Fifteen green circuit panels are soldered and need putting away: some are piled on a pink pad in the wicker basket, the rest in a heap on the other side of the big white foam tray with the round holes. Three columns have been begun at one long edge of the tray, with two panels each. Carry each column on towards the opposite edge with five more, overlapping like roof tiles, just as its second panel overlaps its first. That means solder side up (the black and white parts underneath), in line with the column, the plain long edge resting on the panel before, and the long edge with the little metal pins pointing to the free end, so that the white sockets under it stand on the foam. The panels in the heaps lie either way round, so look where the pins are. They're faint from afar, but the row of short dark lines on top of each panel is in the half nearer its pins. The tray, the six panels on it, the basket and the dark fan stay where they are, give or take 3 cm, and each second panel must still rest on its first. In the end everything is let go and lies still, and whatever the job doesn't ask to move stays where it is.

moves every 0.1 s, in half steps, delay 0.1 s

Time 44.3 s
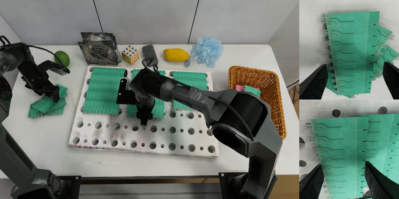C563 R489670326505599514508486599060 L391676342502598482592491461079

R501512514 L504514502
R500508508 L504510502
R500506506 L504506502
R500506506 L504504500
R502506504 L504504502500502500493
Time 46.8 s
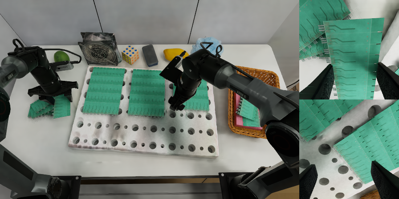C563 R529656332502600507568493573080 L414666329503599487593502538060

R644458495497578514500 L594486455510400506500
R646464497497580514500 L592486458512402503500
R646472499497582514500 L590486460512404501500
R646492505497586512500 L588488460514406499500
R645508509496586510500 L588492462514410499500
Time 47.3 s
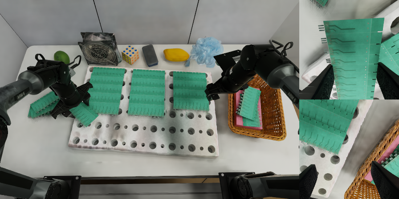C563 R559650335498600507596499529080 L431665321502600495556503583060

R637526510496584508500 L578498466516418497500
R631540510496580508500 L569504473516426497500
R607544509498566506500 L547506482514444495500
R584542506498552506500 L532506490512460497500
R552536504498534504500 L516500497508478498500
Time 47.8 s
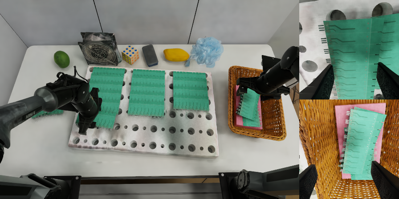C563 R589656336499600505597503475080 L446667314502600505509495599060

R530530503500524504500 L508496502506490498500
R510518504500514504500 L502494504504496498500
R502510502500508504500 L502492502
R496504502 L502492502
R496502502 L500492502
